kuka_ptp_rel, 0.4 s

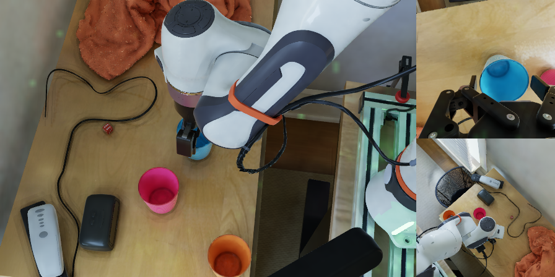R joints -8 2 3 -153 1 156 -2, 412 -41 80, -1 0 -100, 8 100 0, 88. Camera 298 394 967, 9 -43 -90, -98 -21 0

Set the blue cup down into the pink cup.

PTP_REL {A1 0.04, A2 -0.15, A3 0.04, A4 -0.06, A5 0.01, A6 -0.10, A7 0.07}
